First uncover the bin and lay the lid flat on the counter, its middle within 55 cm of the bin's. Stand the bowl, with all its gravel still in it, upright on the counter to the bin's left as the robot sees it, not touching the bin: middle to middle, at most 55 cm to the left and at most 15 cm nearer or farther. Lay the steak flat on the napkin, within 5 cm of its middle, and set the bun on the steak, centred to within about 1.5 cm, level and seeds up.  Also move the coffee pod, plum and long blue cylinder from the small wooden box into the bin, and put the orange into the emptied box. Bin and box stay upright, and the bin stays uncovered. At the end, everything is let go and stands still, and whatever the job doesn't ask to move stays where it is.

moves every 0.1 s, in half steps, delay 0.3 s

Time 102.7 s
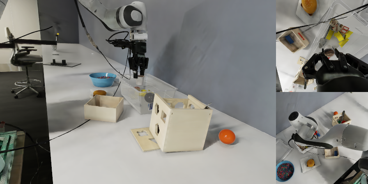C518 R507560482506598483563509577049e420466410

R522560527507502501490
R519550521508502499490
R517540517508502499490
R515530516508502499490
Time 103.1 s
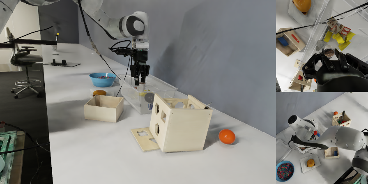C518 R508569484505598482563511577049e424471414

R512524513508502499490
R512522513508502499490
R511522515508502499490
R509522514508502499490
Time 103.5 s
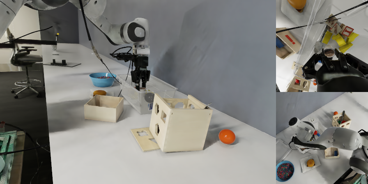C518 R510576485505598482563511577049e426475416

R509522514508502499490
R508518512508502499490
R508512512508502499490
R506506511508502499490
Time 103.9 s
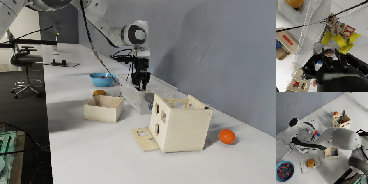C518 R510579485505598482563511577049e426476416

R506504511508502499490
R506502511508502499490
R506502511508502499490
R505504507507500501490
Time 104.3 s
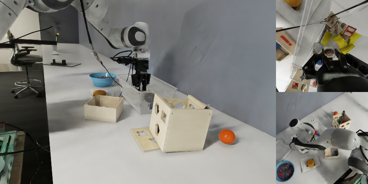C518 R510580485505598482563511577049e427476417

R503504503
hold
hold
hold
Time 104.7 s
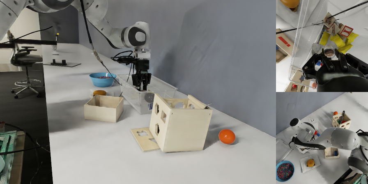C518 R511580487505599485564508576049e427476417

hold
hold
hold
hold
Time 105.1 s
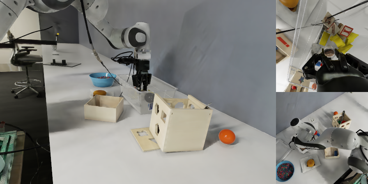C518 R511581487505599486564508576049e427476417

hold
R498498499500500500514
R498498499500500500512
R498498499500500500511
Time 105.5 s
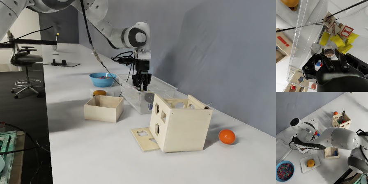C518 R511581487505599486563508577049e427476417

R498496499500500500507
R497476503
R498454506
R494412510
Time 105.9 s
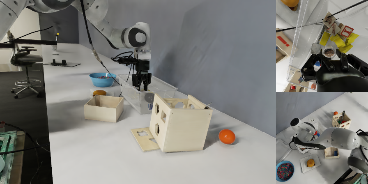C518 R511581487505599486563508577061e427476417

R488374514
R465358491495498506500
R445354468492494509500
R432396444490490512500
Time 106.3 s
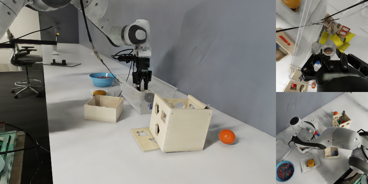C518 R512576487505599487563507577061e426474415

R428436427488488514500
R423472415488488514500
R437492429490492512500
R436498424491492511500
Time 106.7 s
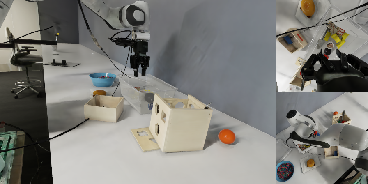C518 R507558486503599486561509579061e422468412

R435496420490490512500
R430492410488490511500
R442490426489492509500
R441486422491490508500
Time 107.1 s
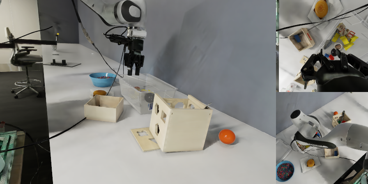C518 R498555475498598482555517582061e417462405

R439486418488488508500
R434488408486488509500
R449488421488490505500
R449486419488490505500
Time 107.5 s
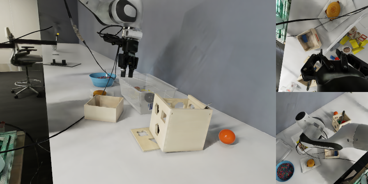C518 R491556467494598479551521583061e413457400

R447486414488488505500
R441488406486486507500
R453488420486488504500
R455498421486488504500
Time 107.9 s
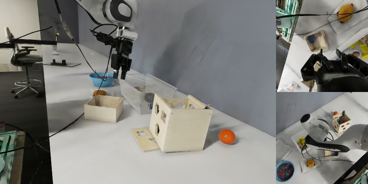C518 R483556458490596475546527585061e408453395

R455508421486488504500
R456516422486488504500
R461514429487490502500
R475518446490492499500
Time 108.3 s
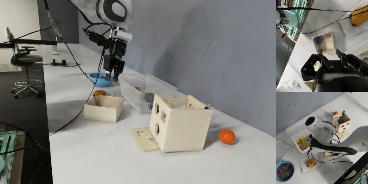C518 R474557447486595471539532586061e403450389

R489520461494494498500
R499522473495494496500
R504520480497494495500
R510516482495496493500
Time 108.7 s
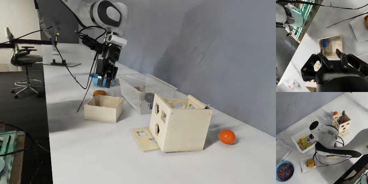C518 R468560440484593466534538586061e401449386

R513512485495496493500
R513510488495496493500
R513510488497496495500
R513512488497498495500
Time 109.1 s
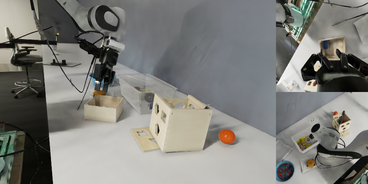C518 R465565437483592465533538586061e400448385

R515508489497498495500
R518502492497498495500
R519498493495498493500
R520496496495498493500
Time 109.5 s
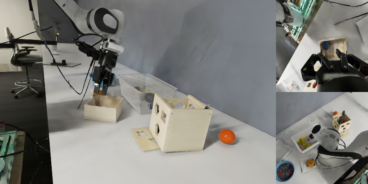C518 R464567436483592465532539586061e400448385

R520496496495498493500
R520496496495498493500
R517496496497498495500
R511496499
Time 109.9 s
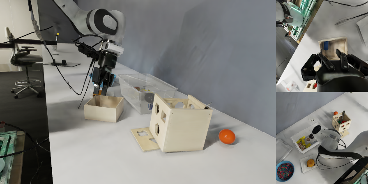C518 R464568436484592465532539586061e400448385

R507498501
R505498504
R502498504
R502498504
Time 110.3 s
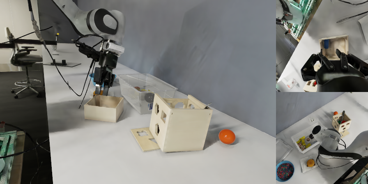C518 R466568435486592464531539587061e400448385

hold
hold
hold
hold
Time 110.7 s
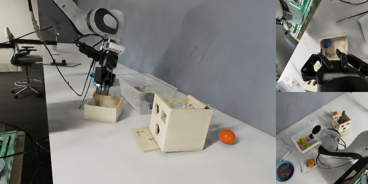C518 R467567435487592464532539586061e401448385

R489514498499496502475
R477526496499492502475
R468548488499490502477
R463562481500490500486
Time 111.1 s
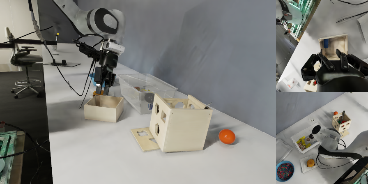C518 R467567435487592464532539586061e401448385

R464564477500490500495
R470552479503492500500
R477542480503494500500
R483536483
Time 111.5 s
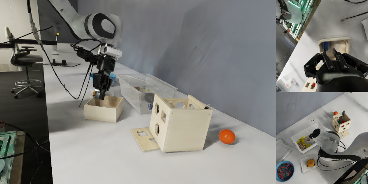C518 R464572435487592462529540587035e401449386

R486532483
R490528484
R493526483
R493524483
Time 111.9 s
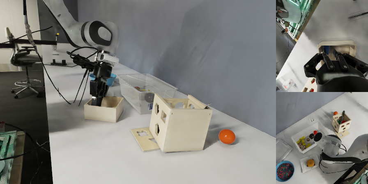C518 R461579432488592462527540588035e401449387

R493524483
R493524483
R495520485
R495514488
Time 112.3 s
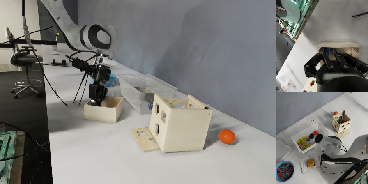C518 R460582431488592462526540588035e402449387

R496512489
R496512489
R496512489
R496512489
R498512490
R497510492
R497510492
R496510489
R495510485
R495510485
R496510486
R495510488
R495508490
